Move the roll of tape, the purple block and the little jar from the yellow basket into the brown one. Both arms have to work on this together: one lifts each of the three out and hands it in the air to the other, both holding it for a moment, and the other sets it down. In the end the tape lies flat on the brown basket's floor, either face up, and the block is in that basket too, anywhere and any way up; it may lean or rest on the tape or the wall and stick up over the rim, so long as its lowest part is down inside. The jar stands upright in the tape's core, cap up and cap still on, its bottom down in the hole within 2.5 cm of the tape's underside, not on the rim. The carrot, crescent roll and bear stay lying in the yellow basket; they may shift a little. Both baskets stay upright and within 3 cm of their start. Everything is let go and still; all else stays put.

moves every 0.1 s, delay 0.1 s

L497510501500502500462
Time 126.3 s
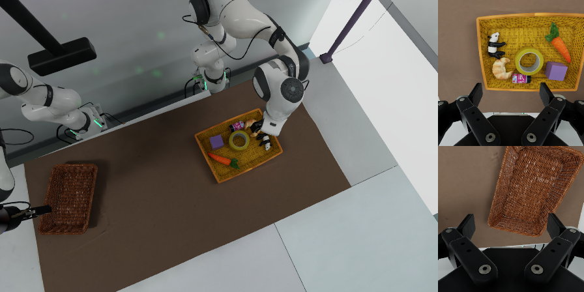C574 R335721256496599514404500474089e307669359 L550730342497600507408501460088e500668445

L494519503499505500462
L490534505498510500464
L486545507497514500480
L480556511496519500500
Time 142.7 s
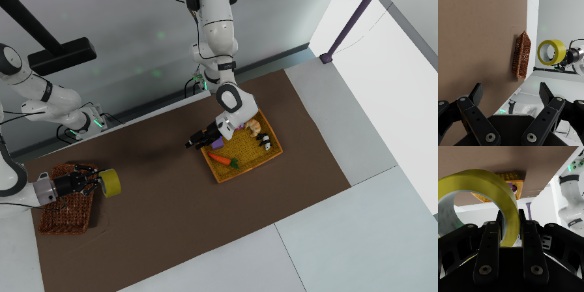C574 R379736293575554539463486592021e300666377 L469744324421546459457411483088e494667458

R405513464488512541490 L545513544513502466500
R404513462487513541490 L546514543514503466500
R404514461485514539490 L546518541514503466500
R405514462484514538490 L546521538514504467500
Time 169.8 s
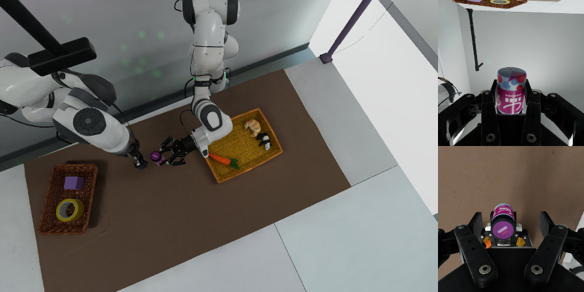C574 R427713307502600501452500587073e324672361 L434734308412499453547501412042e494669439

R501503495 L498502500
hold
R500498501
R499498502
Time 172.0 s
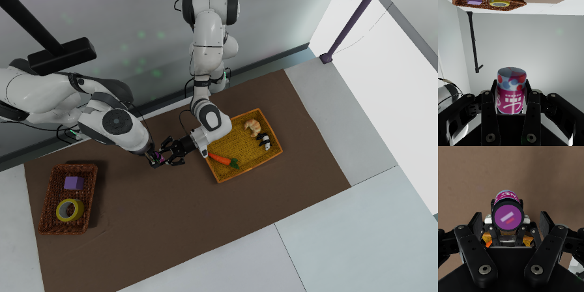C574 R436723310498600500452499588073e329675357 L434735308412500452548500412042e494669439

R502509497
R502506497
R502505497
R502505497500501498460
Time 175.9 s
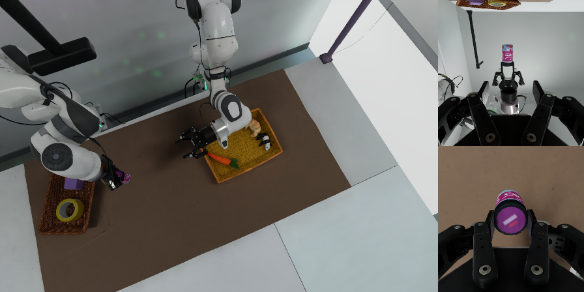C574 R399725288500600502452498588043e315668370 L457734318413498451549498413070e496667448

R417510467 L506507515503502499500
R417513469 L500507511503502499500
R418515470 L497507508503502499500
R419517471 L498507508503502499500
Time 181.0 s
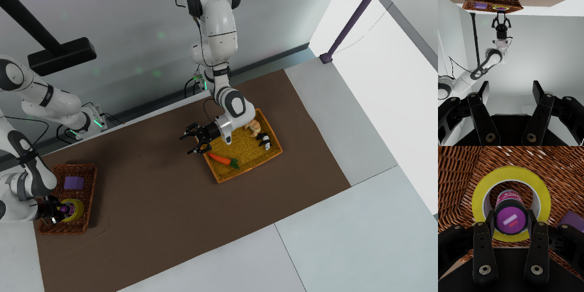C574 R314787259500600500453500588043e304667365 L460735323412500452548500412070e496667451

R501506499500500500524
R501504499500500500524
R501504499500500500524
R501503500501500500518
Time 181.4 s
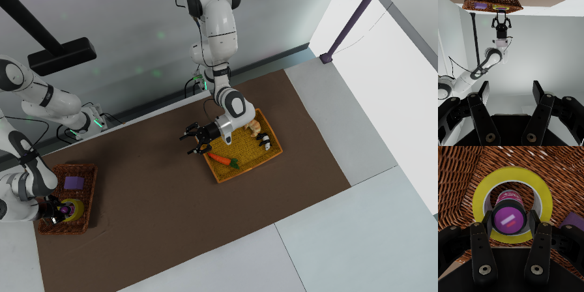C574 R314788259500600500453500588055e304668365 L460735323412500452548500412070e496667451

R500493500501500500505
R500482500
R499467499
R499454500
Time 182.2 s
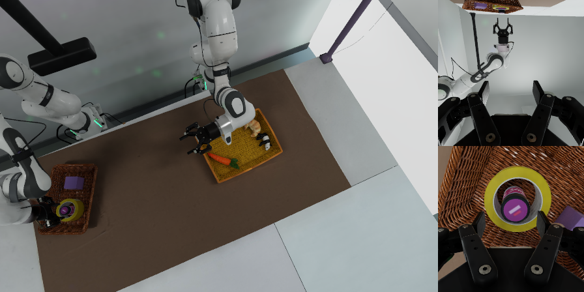C574 R315776257500600500452500588067e304667368 L460735323412500452548500412070e496667451

R497440509
R497448508
R497464508
R497476508
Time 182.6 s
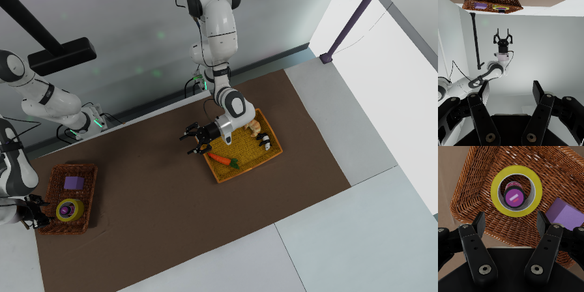C574 R315761257500600499453500588067e303666373 L460735323412500452548500412070e496667451

R498485508
R498488509
R498488509
R498488508
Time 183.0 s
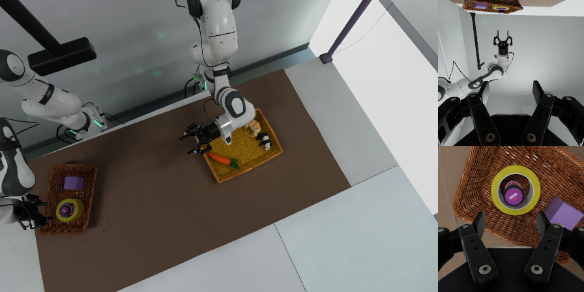C574 R314758257499600500453500588067e303666374 L460735323412500452548500412070e496667451

R499490506
R501494504
R501498502
R501502501
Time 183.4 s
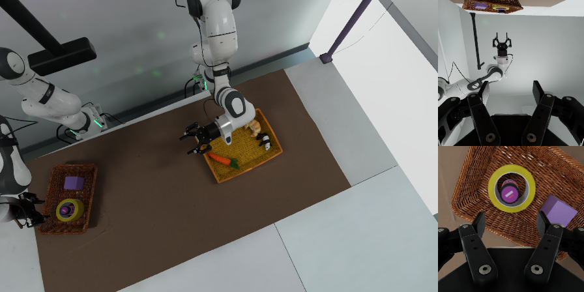C574 R314755259500600500453500588067e303666376 L460735323412500452548500412070e496667451

R501503500
R500504500
R500504500
R500504500
R501503499
R501502499
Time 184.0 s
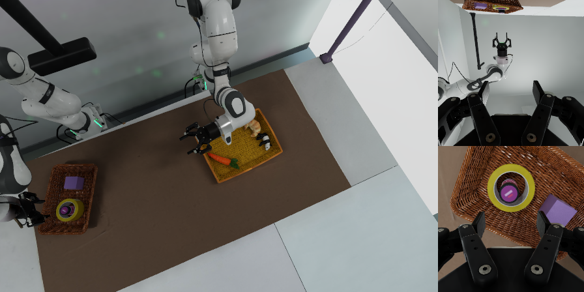C574 R314755259499600501453499588067e303666376 L460735323412500452548500412070e496667451

R501501498
R501501498
R501501498
R501501498
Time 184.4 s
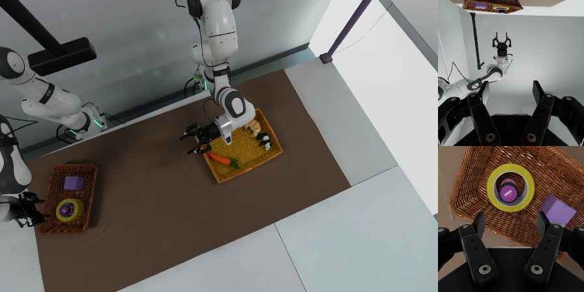C574 R314756259500600501453499588067e303666376 L460735323412500452548500412070e496667451

R501501498
R501501498
R501501498
R501501498
R501501498
R501501498
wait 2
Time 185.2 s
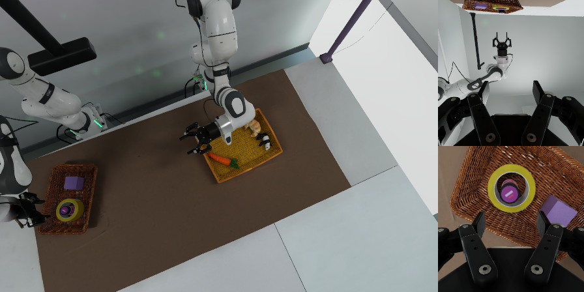C574 R314756259500600500452499588067e303666376 L460735323412500452548500412070e496667451

done
